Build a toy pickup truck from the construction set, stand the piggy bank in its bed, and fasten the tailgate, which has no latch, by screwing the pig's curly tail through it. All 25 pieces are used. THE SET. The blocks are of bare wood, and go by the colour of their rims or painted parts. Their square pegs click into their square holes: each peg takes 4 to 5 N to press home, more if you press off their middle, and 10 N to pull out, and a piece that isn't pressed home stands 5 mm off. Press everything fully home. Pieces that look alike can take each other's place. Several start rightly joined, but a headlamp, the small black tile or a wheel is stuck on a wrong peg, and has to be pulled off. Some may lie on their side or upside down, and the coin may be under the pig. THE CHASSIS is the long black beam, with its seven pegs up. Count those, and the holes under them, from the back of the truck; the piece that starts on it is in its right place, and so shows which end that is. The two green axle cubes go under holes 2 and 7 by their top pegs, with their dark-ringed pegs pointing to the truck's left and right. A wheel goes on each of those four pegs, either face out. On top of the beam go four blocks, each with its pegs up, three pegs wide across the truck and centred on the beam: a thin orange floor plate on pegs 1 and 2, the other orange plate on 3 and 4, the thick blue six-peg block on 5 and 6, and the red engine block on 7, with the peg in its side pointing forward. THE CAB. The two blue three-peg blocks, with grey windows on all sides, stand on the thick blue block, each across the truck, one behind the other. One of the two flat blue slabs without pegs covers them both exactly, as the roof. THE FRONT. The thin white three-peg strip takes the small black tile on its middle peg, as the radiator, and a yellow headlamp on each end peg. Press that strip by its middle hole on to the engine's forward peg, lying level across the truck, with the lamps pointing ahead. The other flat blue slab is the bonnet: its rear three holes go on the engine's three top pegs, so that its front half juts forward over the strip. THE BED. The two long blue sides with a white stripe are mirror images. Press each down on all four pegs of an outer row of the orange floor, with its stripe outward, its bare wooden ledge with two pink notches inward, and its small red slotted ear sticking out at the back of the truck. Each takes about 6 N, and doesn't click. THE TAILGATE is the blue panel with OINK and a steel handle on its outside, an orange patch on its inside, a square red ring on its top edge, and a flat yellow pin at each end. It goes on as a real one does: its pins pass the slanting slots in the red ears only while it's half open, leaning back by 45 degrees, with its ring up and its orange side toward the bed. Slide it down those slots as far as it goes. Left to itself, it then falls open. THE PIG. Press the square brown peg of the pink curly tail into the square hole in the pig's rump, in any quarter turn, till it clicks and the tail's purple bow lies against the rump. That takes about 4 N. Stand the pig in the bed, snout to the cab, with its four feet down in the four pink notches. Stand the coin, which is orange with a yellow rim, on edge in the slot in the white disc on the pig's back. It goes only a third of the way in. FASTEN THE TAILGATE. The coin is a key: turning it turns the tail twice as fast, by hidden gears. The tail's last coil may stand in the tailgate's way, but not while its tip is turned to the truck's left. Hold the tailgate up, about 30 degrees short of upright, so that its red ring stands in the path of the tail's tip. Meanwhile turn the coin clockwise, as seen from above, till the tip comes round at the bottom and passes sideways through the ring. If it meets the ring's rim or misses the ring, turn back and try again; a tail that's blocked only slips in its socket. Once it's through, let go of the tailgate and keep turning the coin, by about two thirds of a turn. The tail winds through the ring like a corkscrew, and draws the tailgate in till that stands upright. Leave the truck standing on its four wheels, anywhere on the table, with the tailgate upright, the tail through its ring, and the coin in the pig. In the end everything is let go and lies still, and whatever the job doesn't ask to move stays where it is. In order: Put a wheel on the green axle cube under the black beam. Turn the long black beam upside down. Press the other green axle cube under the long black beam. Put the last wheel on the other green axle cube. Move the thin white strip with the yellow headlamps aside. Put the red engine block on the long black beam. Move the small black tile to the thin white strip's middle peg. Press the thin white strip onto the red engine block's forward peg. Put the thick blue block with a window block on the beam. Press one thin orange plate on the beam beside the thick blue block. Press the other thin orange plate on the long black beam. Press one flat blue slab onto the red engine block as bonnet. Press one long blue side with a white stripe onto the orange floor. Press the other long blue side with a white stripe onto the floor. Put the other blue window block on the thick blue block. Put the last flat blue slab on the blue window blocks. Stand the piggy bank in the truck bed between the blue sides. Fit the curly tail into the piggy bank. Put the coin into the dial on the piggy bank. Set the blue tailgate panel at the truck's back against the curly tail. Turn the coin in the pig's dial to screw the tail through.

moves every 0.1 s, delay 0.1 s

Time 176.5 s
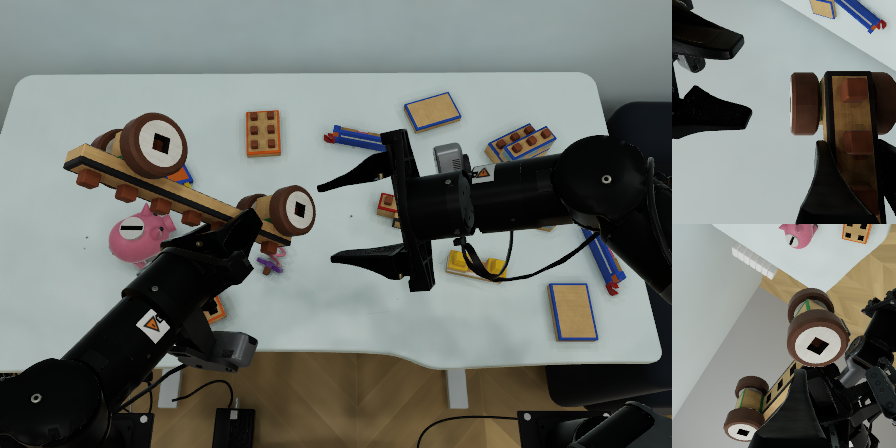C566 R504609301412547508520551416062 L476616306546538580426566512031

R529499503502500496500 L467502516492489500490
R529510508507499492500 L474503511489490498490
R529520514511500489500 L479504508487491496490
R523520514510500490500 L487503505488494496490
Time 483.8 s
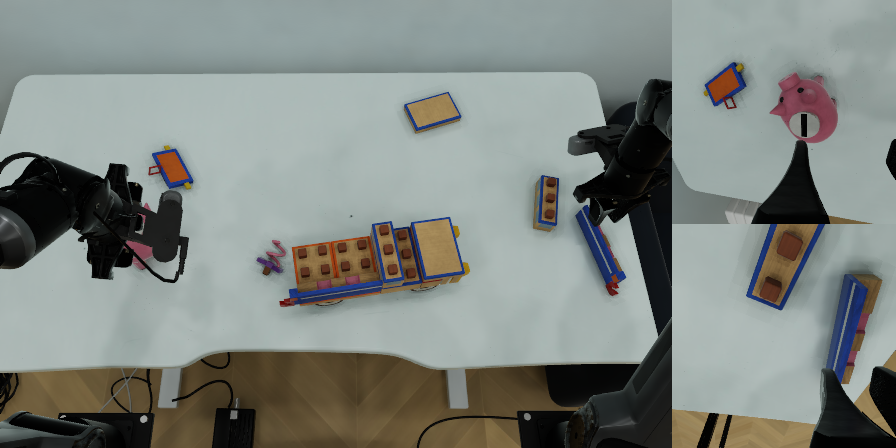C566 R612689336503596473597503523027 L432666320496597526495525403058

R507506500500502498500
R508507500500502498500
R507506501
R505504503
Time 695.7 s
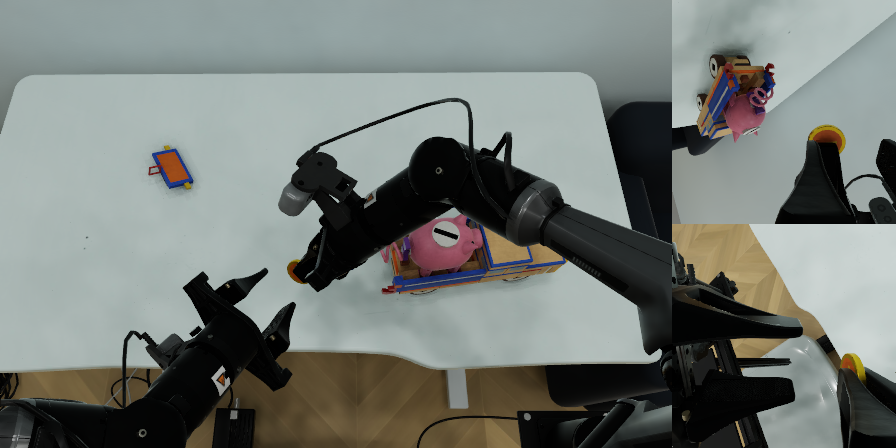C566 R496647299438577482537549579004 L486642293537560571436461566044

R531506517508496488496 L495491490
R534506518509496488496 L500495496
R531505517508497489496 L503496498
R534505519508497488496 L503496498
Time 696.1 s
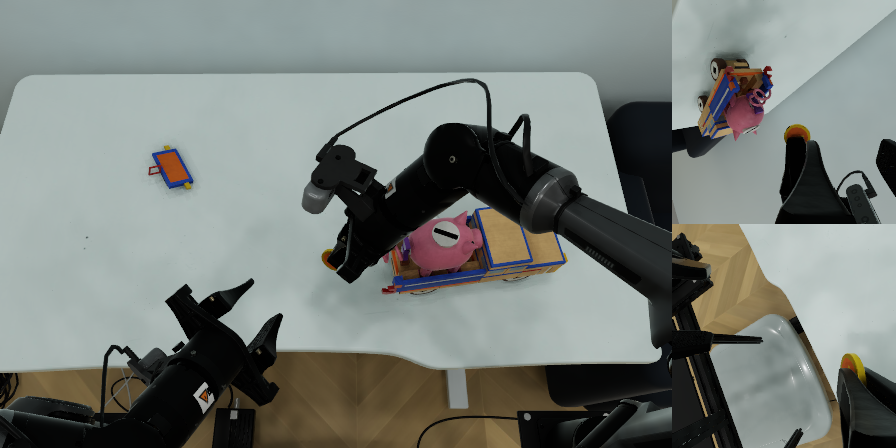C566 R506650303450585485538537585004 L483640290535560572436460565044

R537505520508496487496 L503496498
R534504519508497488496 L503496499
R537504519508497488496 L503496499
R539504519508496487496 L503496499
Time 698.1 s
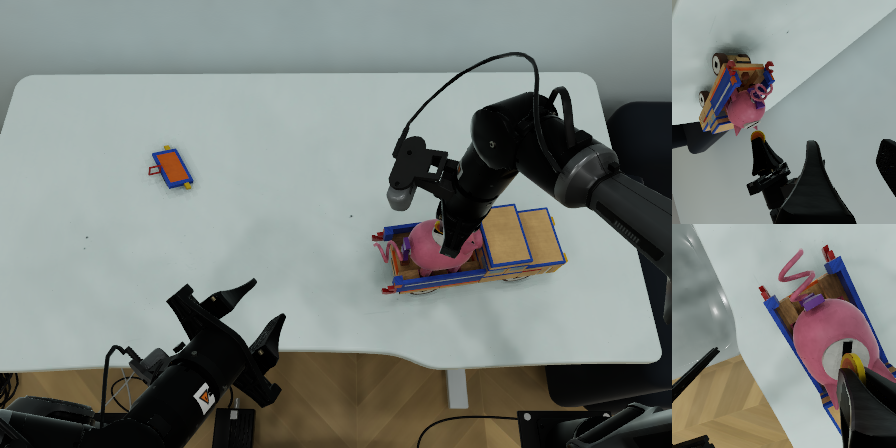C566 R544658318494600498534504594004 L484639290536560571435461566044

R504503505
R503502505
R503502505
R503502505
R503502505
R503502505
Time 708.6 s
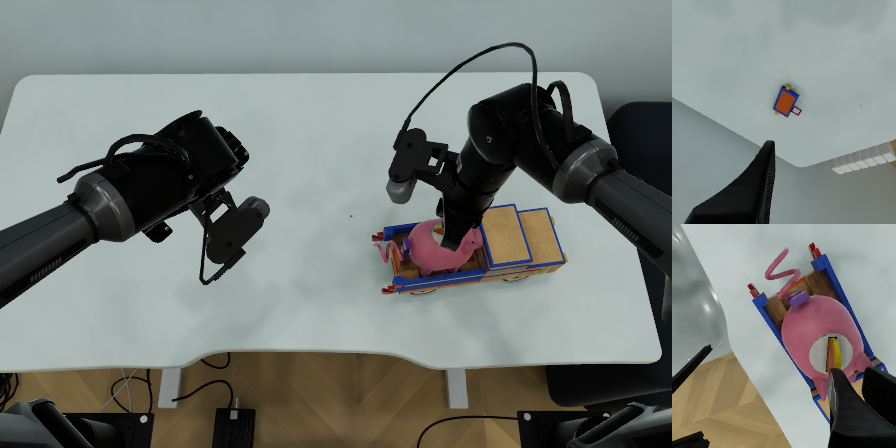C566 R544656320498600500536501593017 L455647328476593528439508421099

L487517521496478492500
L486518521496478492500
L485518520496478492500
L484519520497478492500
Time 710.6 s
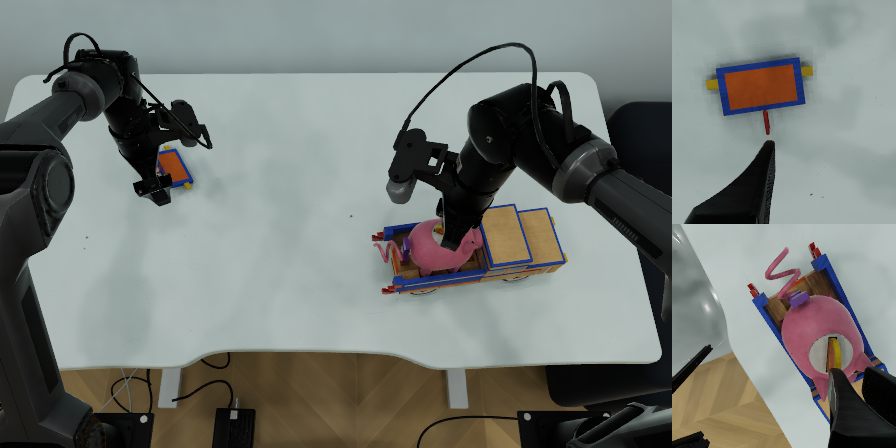C566 R544656320498600500536501593017 L429691355504600492546492412099

L493511521506493498500
L495507522508496499500
L496506524508497499500
L496505522508497499500
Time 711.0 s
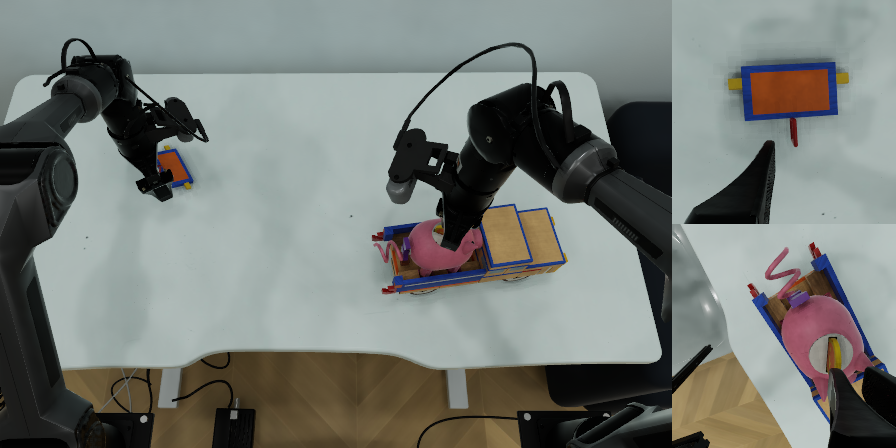C566 R544656320498600500536501593017 L427695359505600496550494414099

L496503519507497499500
L496502516506497499500
L496502515506497500500
L496501515506498500500
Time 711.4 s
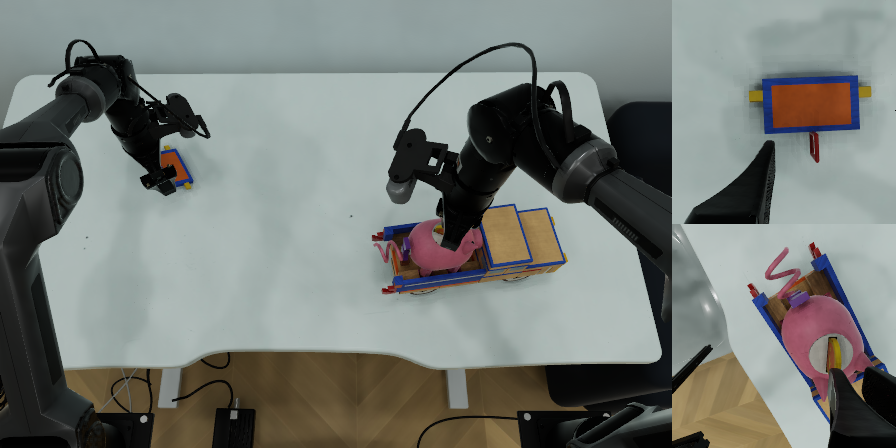C566 R544656320498600500536501593017 L427697363505600499551497414099

L496501515506498500500
L495500515506498499500
L496499512505498499500
L496498509504498500500
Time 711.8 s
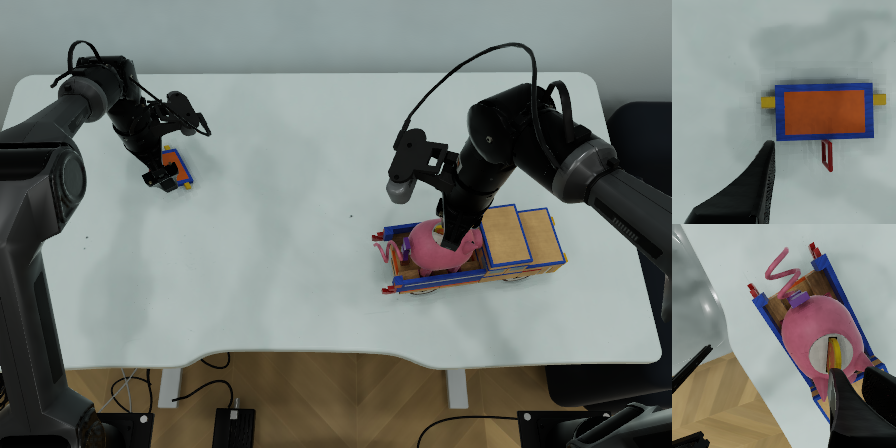C566 R544656320498600500536501593017 L426699365506600502552499414099

L497497507504499500500
L497497507504499500500
L497497507503499500500
L497497506503499500500
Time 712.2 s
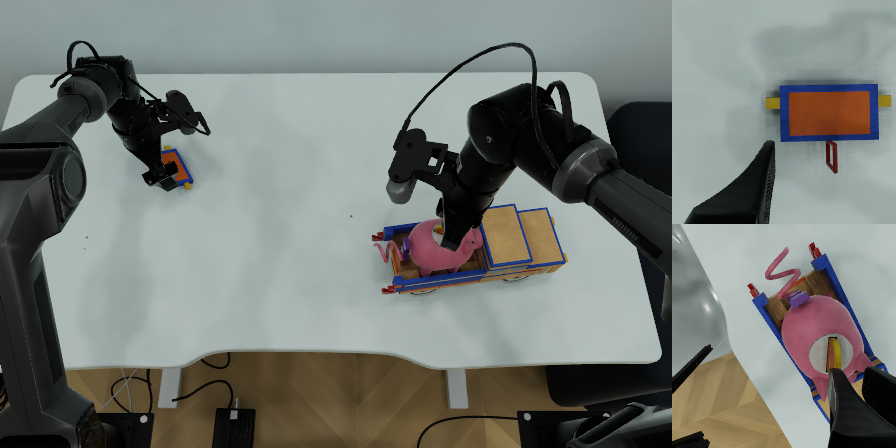C566 R544656320498600500536501593017 L426699366506600503552499415099

L496497506503499500500
L496497506503499500500
L496497505503499500500
L497497505503499500500
L497497505503499500500
L497497505503499500500
L497497505503499500500
L496497505503499500500
L496497505503499500500
L496497505503499500500
L497497505503499500500
L497497505503499500500
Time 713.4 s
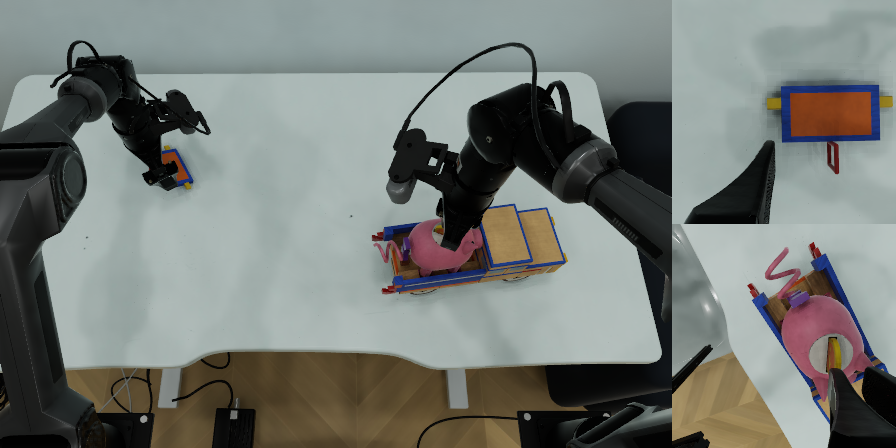C566 R544656320498600500536501593017 L426699366506600503552500415099

L497497504
L498497504
L498497503
L498497503
L498497503
L498497503
L498497503
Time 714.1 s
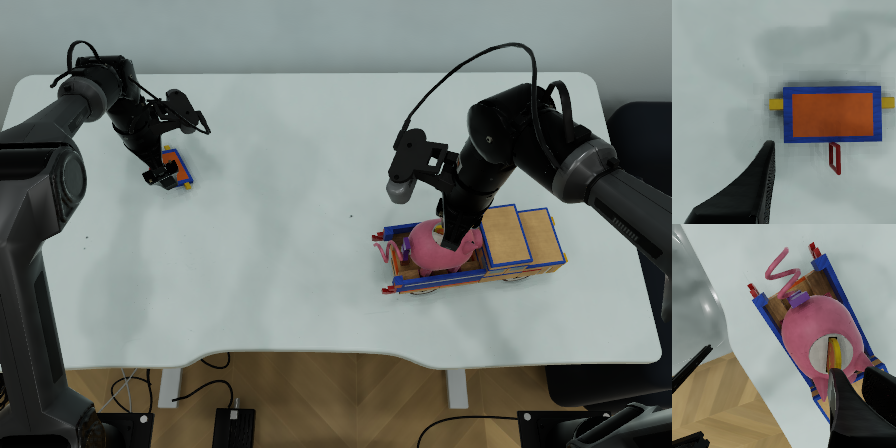C566 R544656320498600500536501593017 L426699366506600504552500415099

L498497503
L498498502
L499498501
hold
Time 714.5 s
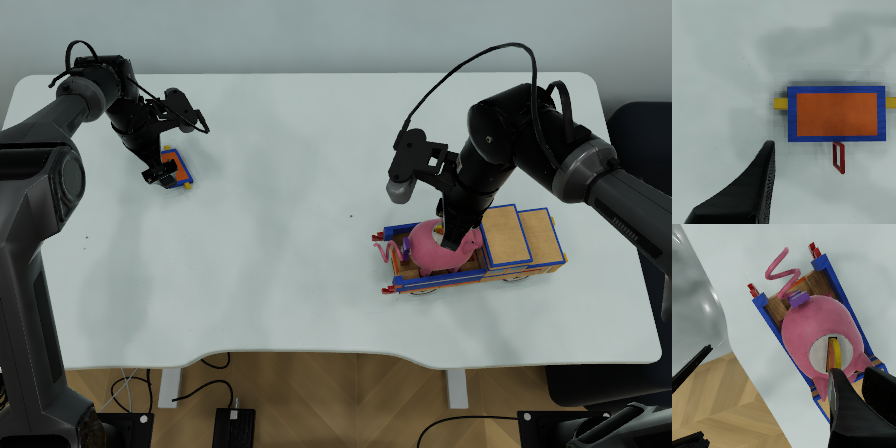C566 R544656320498600500536501593017 L426699367505600505552501415099

L501506500
L503513500
L503512499
L502515499
L501516499
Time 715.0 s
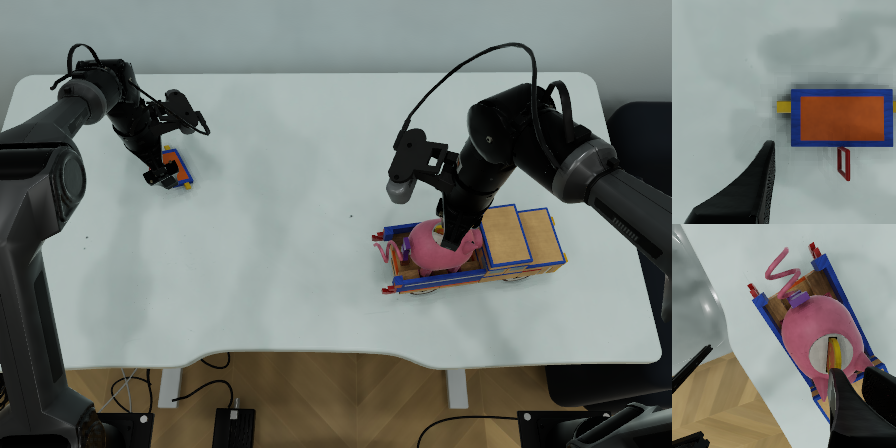C566 R544656320498600500536501593017 L426701367505600506553502415099

L501517500
L501512500
L501510501
L502509502
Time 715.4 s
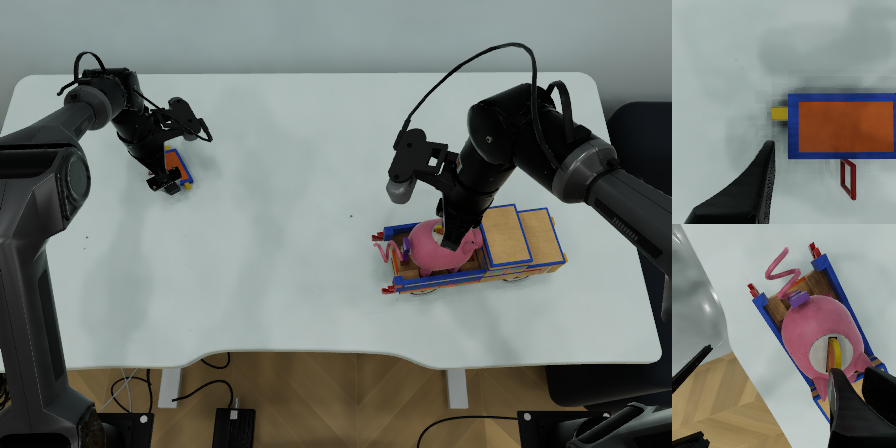C566 R544656320498600500536501593017 L426705367505600505553501415099

L502510503
L502511503
L502509503
L502506503
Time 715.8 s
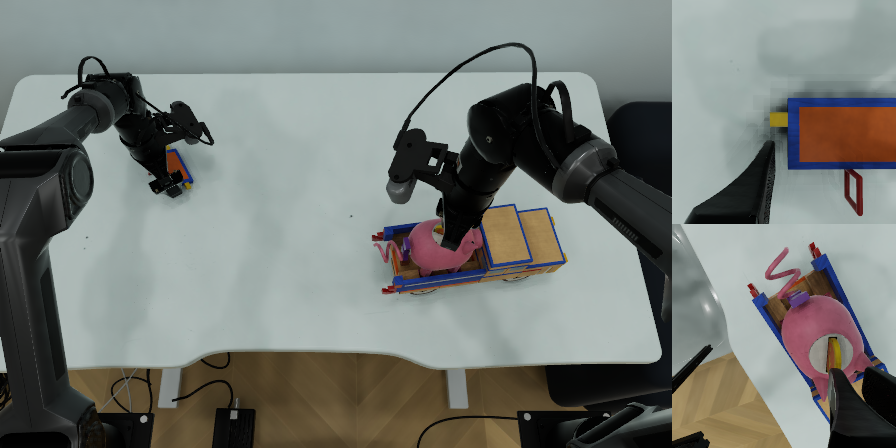C566 R544656320498600500536501593017 L426708366505600505553501415099

L502503503
L502501504
L502501503
L502501502
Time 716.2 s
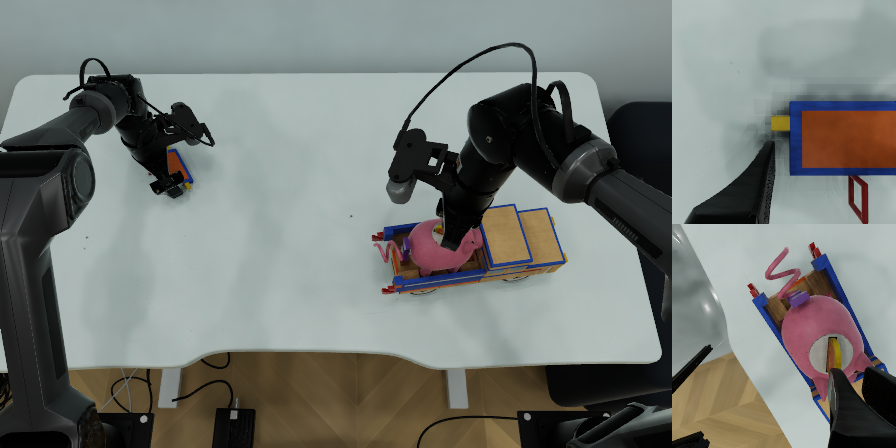C566 R544656320498600500536501593017 L426708367505600505553501415099

L502501501
L502501501
L502501501
L502501501
L502501501
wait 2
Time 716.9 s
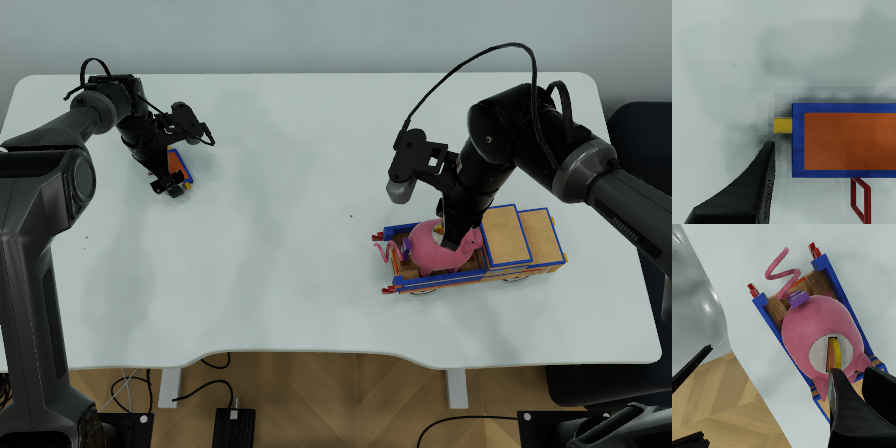C566 R544656320498600500536501593017 L426709367505600505553502415099

hold
L502500500
L503500500
L502500500
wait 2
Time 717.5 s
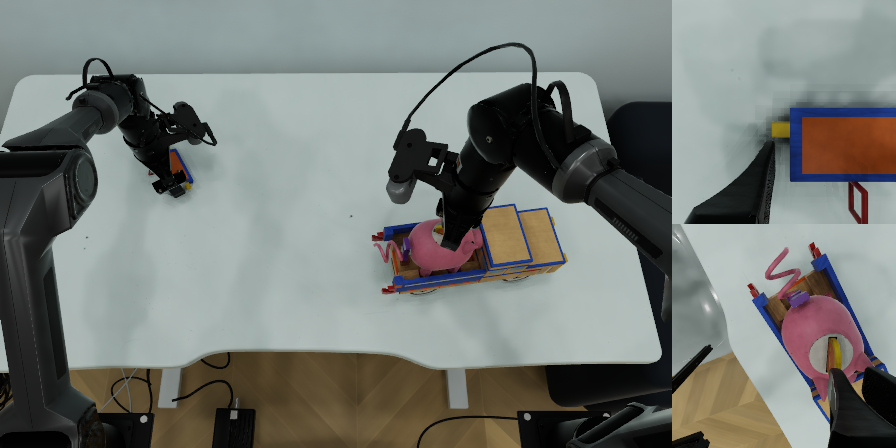C566 R544656320498600500536501593017 L427709367505600505553502415099

hold
L500500500500500501460
L500500500500500501460
L500500500500500500460
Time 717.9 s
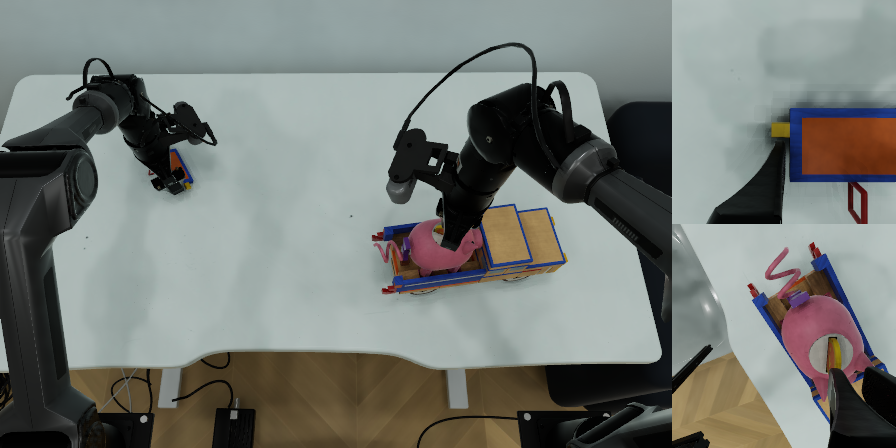C566 R544656320498600500536501593017 L427709367505600505553502416081

L499500500500500500460
L499500500500500501460
L499500500500501501460
hold
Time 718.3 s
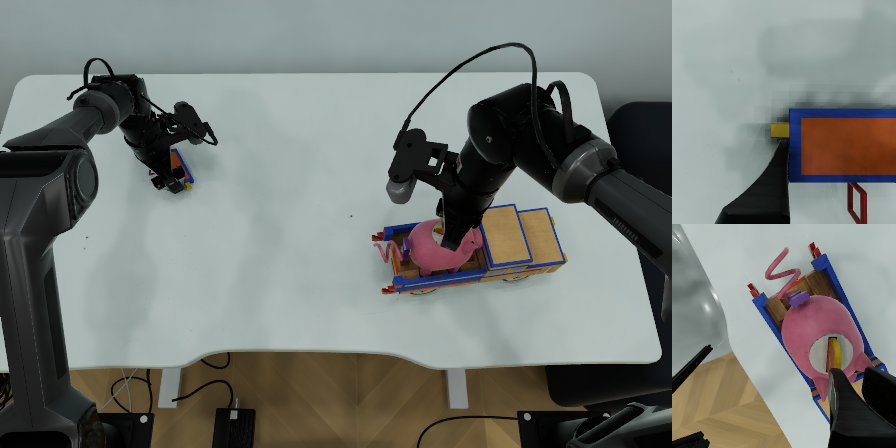C566 R544656320498600500536501593017 L427709367505600505554502416081

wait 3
R514494498502506501500 L504488500500500500490
R527488497504512502500 L509476499500498500490
R526489497504511501500 L509476499
R529497495502512501500 L520478496500496500490
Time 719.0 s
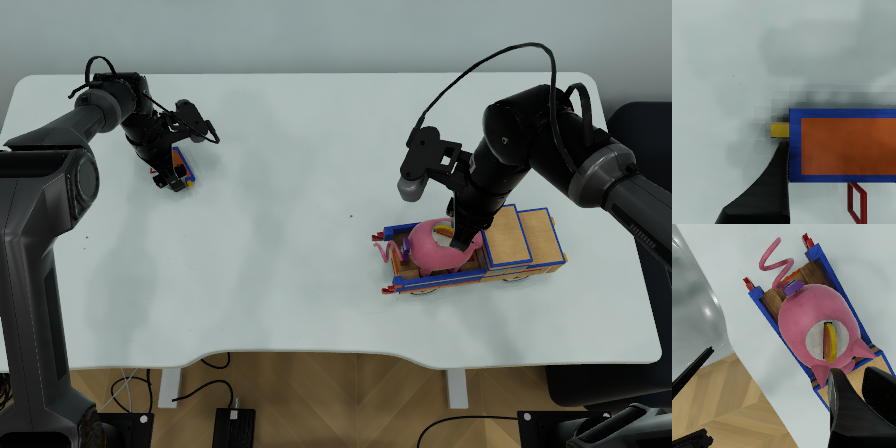C566 R548654319497600502542500591017 L429706368505600506554503416081

R531506492501513501500 L530483491499494500490
R533510491501514501500 L535488488499493500490
R532511490502515501500 L538491485498493499490
R532512489502516501500 L539492484499492499490
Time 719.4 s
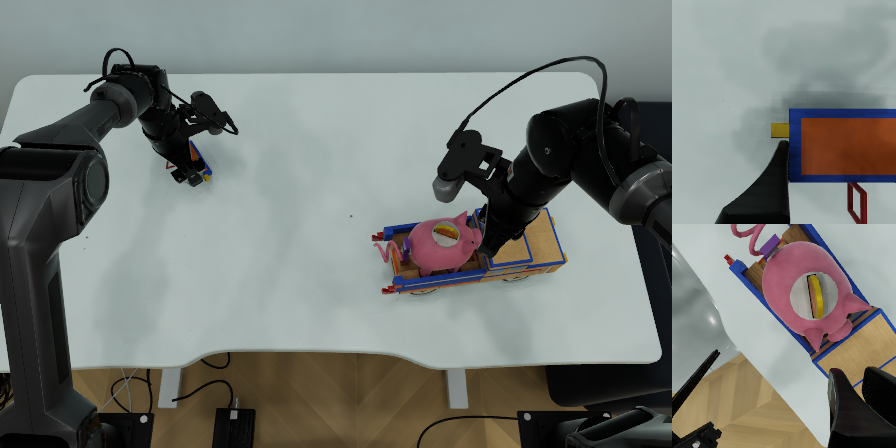C566 R558655316497600502554500584017 L438702367505600507558503419081

R530512489502515501500 L535493485499492500490
R519508494502510501500 L536494484499491500490
R509504498502505501500 L537494484500491500490
R502500501502502501500 L535494485501492500490
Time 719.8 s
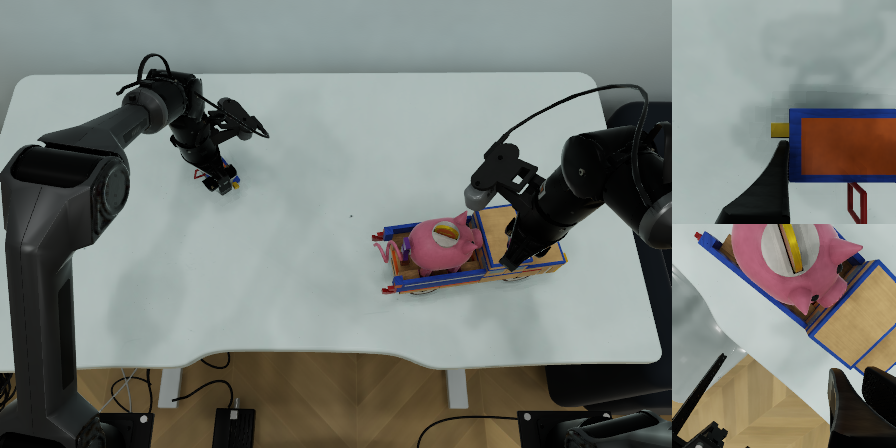C566 R566659313498600503565499576017 L453701361504600505566501425081

L535495484501492499490
L535495482501492499490
L533496482501492499490
L534496480501491500490
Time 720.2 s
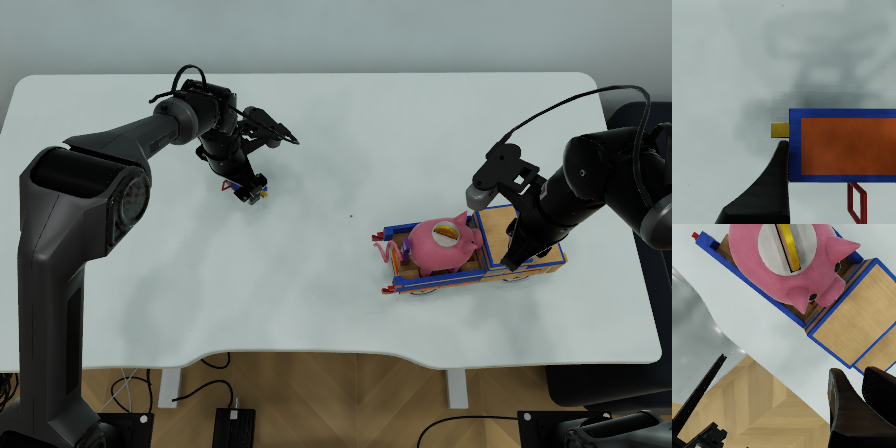C566 R566659313498600503565499576017 L465700355504600506571501430081

L534496478501491500490
L531496479501491499490
L530497477501492499490
L531498475501491499490
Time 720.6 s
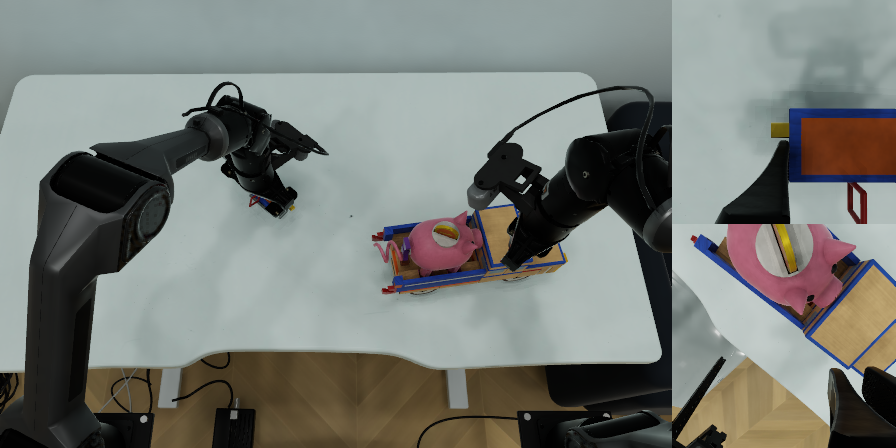C566 R566659313497600504566499575017 L476700348503600506577501437081

L529498476501492499490
L529499474501491499490
L527499474501492499490
L524500475501492499490
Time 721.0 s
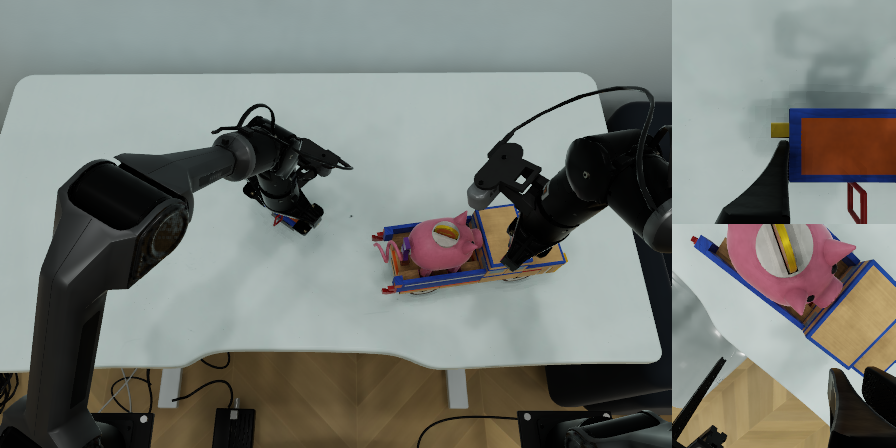C566 R566659313497600504566499575017 L487701339503600507582501443081

L517499483501494499490
L512501486501495499490
L509502489501496500490
L508503489501496500490
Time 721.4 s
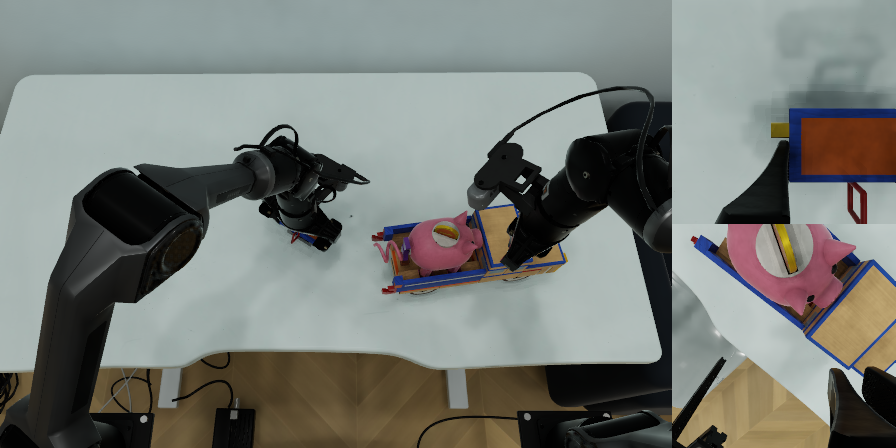C566 R566659313497600504566499575017 L492702334503600507585501448081

L507503490500497500490
L505504491
L503504492500498500490
L503505492
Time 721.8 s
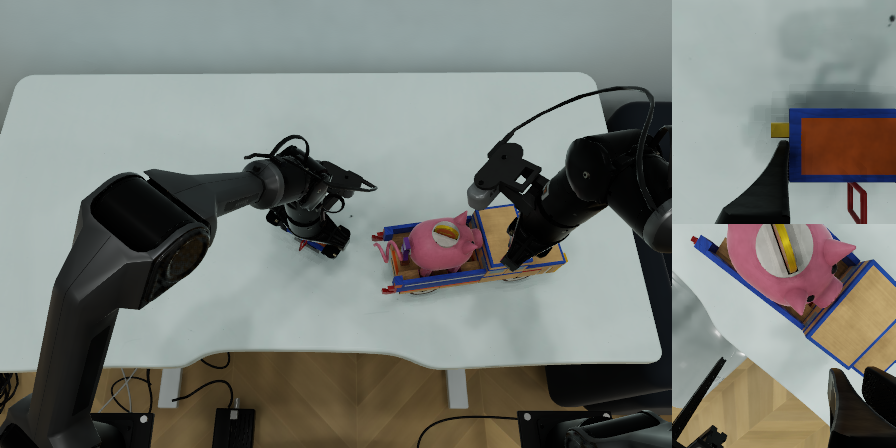C566 R566659313497600504566499575017 L495703332503600508587502450081

L503506491500497500490
L503506492
L501505493
L499503496
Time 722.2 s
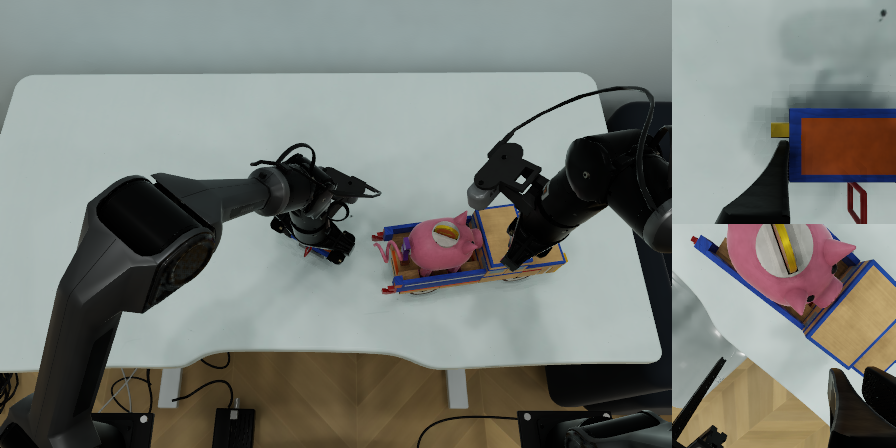C566 R566659313497600504566499575017 L497704330503600509588501452081

L497502497
L497502498
L497502498
L497501498
L497501498
L497501498
L497501498
L497501498
L498501499
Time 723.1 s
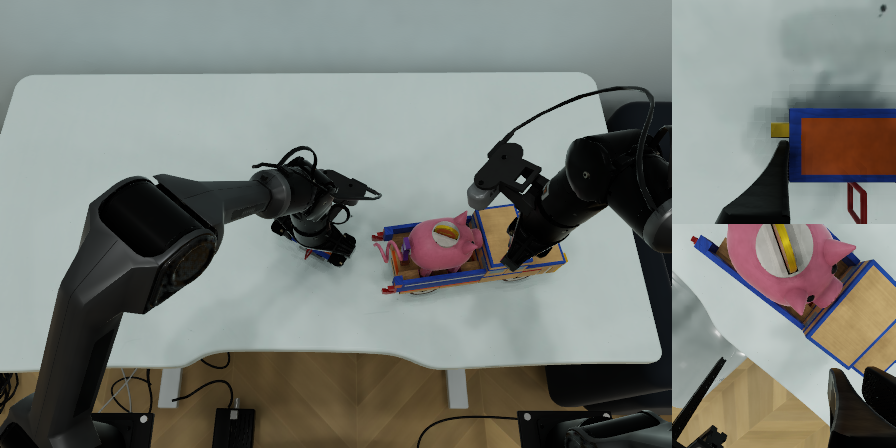C566 R566659313497600504566499575017 L496705329503600508588502452081

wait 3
L499503501
L499506501
L498508501499499500490
L498510500
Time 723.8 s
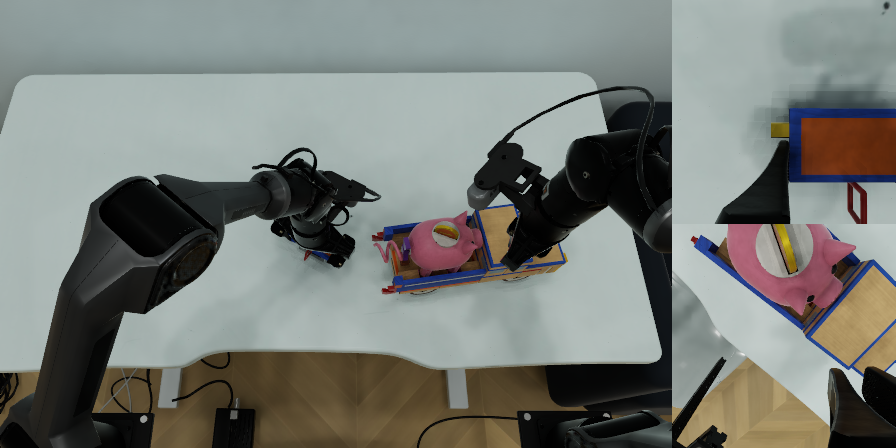C566 R566659313497600504566499575017 L496706329503600508588502452080

L498510500
L499509501
L499506502
L499503502
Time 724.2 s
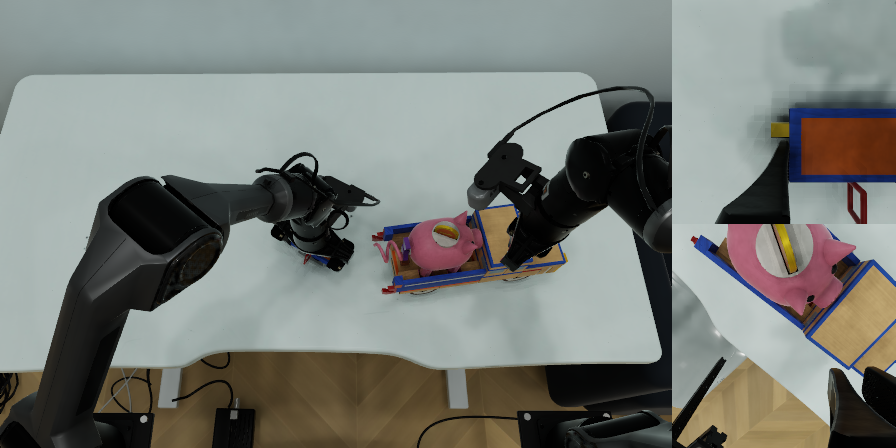C566 R566659313497600504566499575017 L496709328502600508588502452080

L499501502
L499501502
L499501502
L499501502
L499501502
L499501502
L499501502
L499501502
L499501502
hold
L500501501499499500515
L500501501499499500515
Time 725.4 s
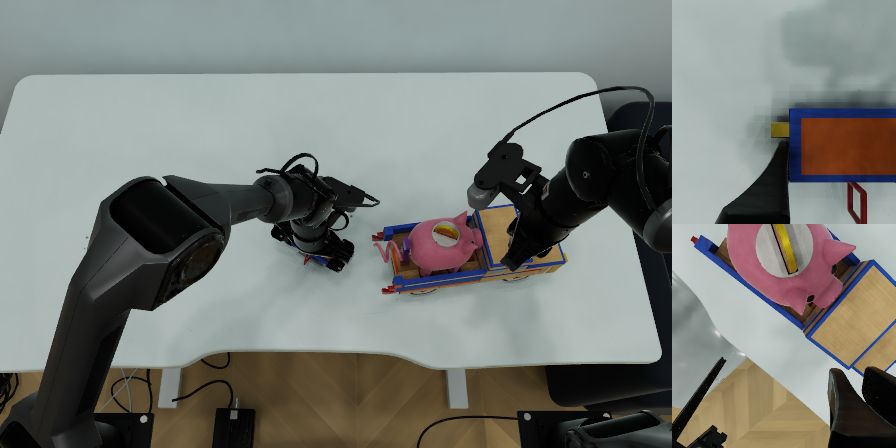C566 R566659313497600504566499575017 L496709328502600508588502452081

L500501501499499500513
hold
hold
L501498499
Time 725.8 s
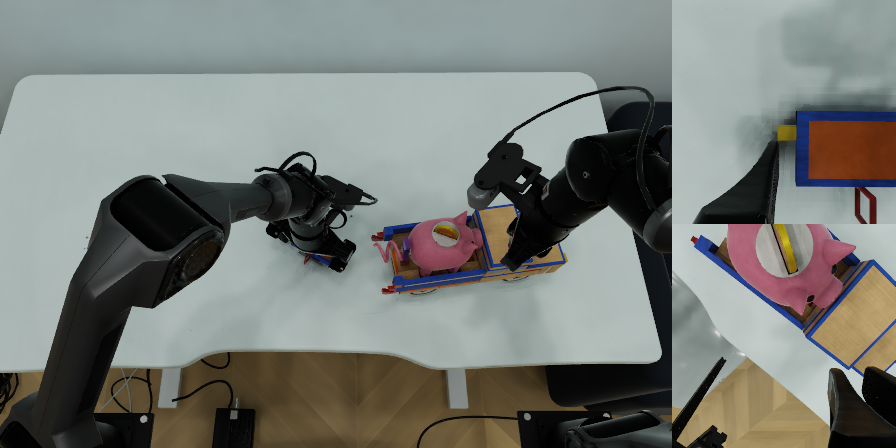C566 R566659313497600504566499575017 L496709329503600508588501453094

L501498499
L501499499
L501499499
L501499499
L500499498
L500499498
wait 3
R493484506502505500540 L500486499
R485468513503511501540 L500472499
R478466518503515502540 L493461502501499499500
R475474518501517501540 L486457505502498499500
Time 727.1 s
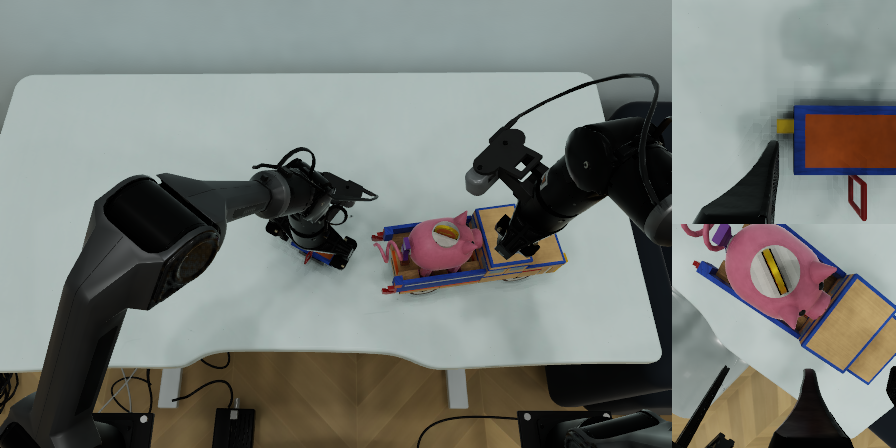C566 R563653316496600508572498570057 L496705329503600507589501454094

R481486513500514500536 L484466504
R481494513499513500519 L475473503501496499500
R480498513498513500505 L469475504501495499500
R479499513498513500500 L468476504501495499500
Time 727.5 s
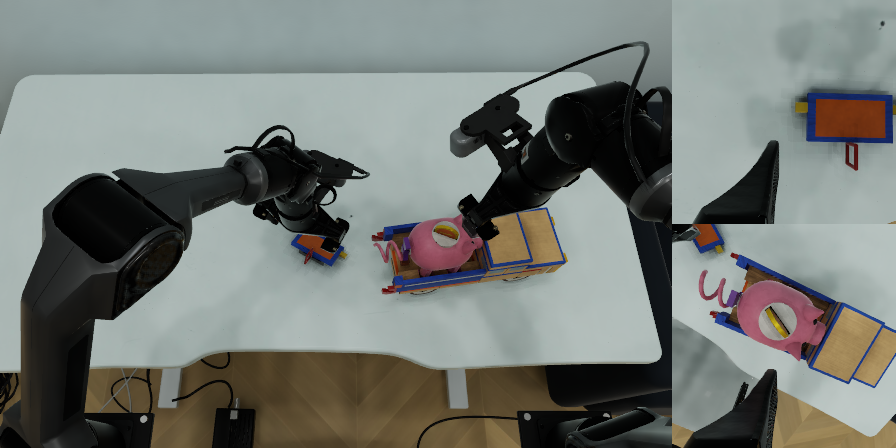C566 R556648321495599510583499556098 L491694332505599510590500457094

R477501513499514500500 L466476505502494499500
R476502513499514500500 L463476504502494498500
R477503512499514500500 L465479502502495499500
R476506512498514500500 L464479500502495498500
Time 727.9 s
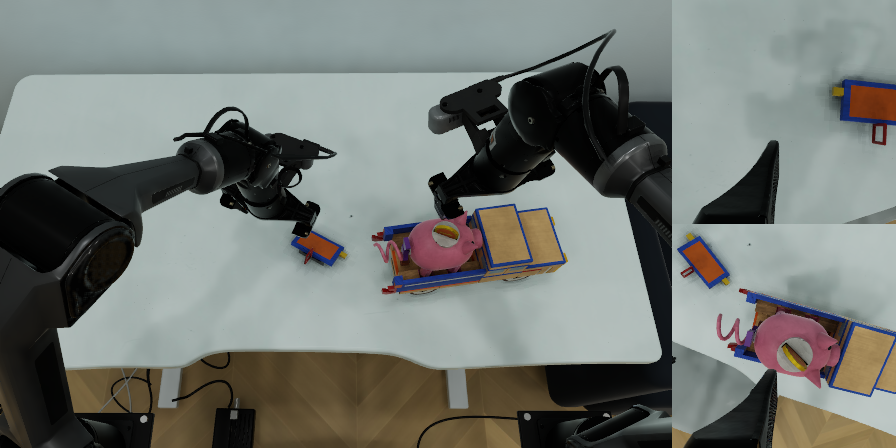C566 R547648326495599510592501540099 L479685334506599514593499464094

R474508511498514499500 L462479499503494499500
R475508510498513499500 L464481498503494499500
R473510508499514499500 L464481497504494498500
R472512508499514500500 L463481496504494498500
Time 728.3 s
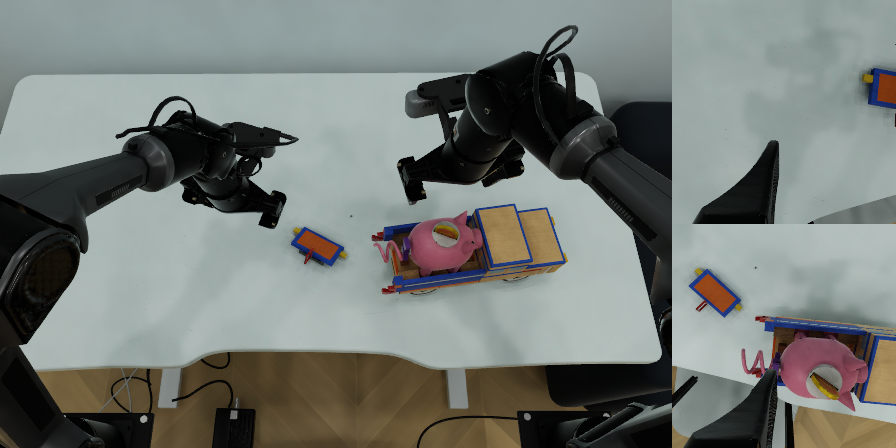C566 R538651329495600509597503524099 L467678334506598516596499471094

R473513507499514500500 L465482496505494498500
R471514508499514500500 L464483495505494499500
R469516508500514500500 L463484493506493499500
R469516508500513500500 L465485491505494499500
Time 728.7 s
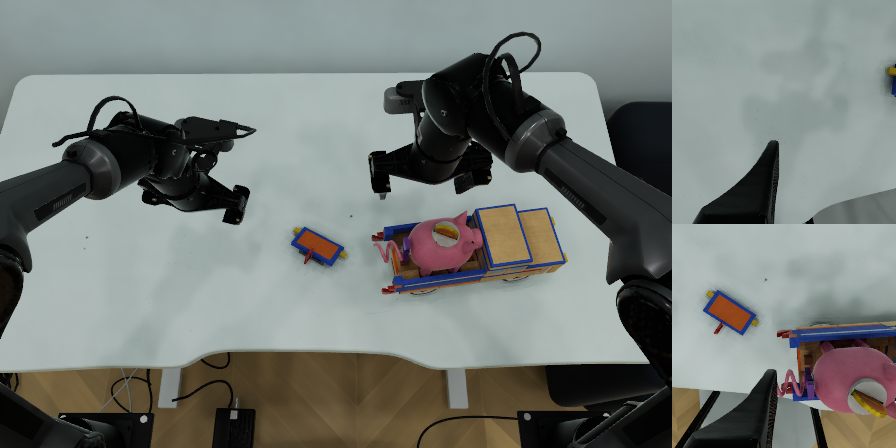C566 R529655331496600507600503507099 L455672332506598521598499479094

R468519506500514500500 L465486489506493499500
R467521505500514500500 L464486487506493499500
R468521504500514500500 L467487487506493499500
R467524503501514500500 L466488484506493500500
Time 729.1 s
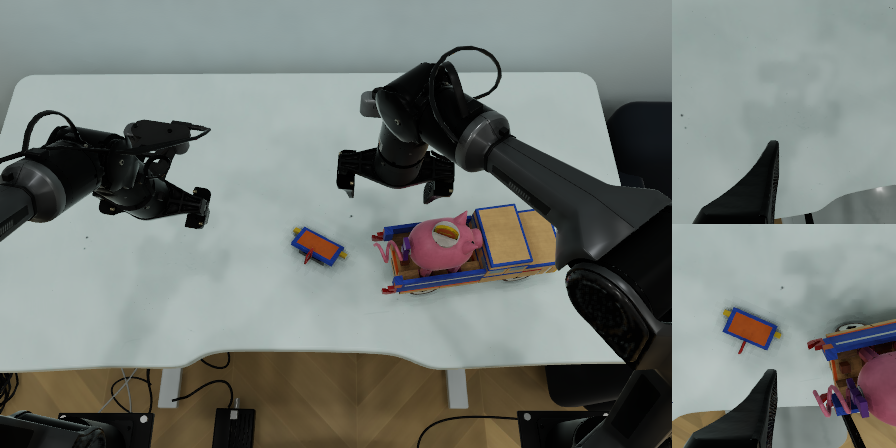C566 R519662332497600506599504490099 L443667328505596526599499487094

R467526501501514500500 L466489481507493500500
R468526501501513500500 L468490481506493500500
R469528499501512499500 L469492478507492501500
R469530498501512499500 L469493476507492501500
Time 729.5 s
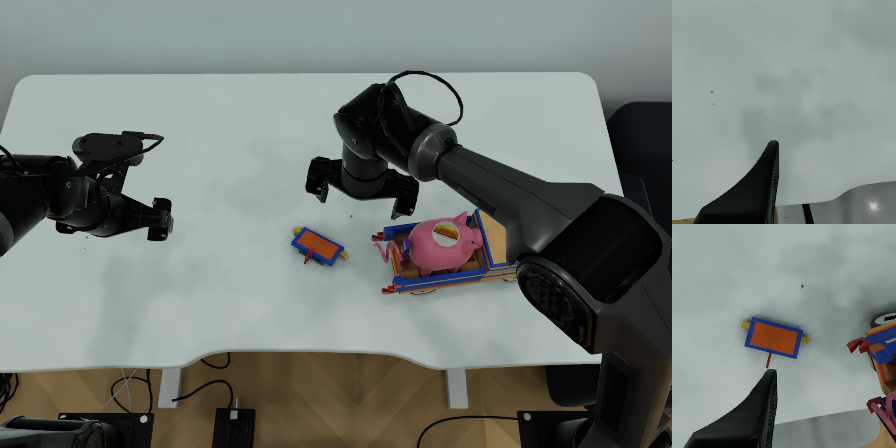C566 R510670332498600505597503476099 L434664322502595531600499495094

R471530497501512499500 L471494476507492502500
R473533495501511499500 L481496485505495501500
R475533495501510499500 L491498494503498501500
R477532495501509500500 L497499500
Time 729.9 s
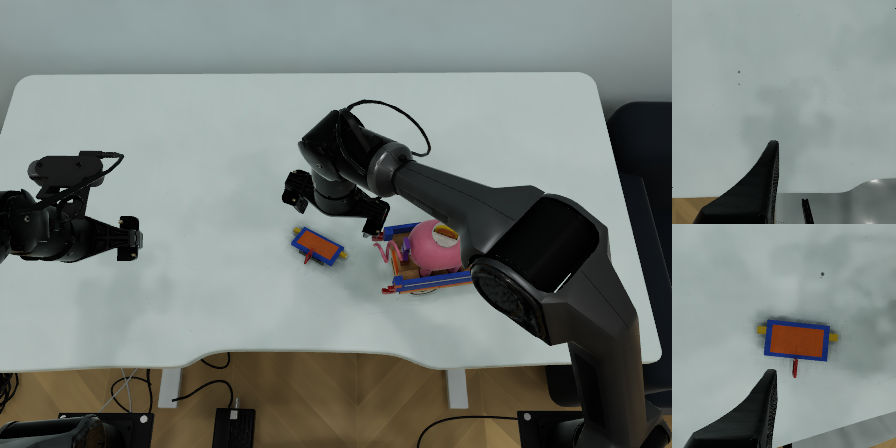C566 R501680330500600505593502463099 L426662315499593536600500503094

R483522497501506500500
R488519498501504500500
R490517499502502499500
R491518499502502499500
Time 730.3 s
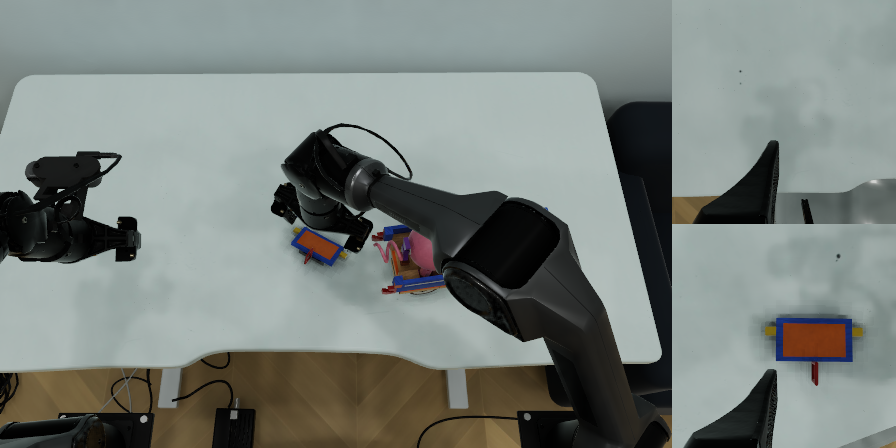C566 R497688329500600504589502455099 L426662315498593536600500503094

R492516499
R493513499501500500500
R494511500501500500500
R494510499
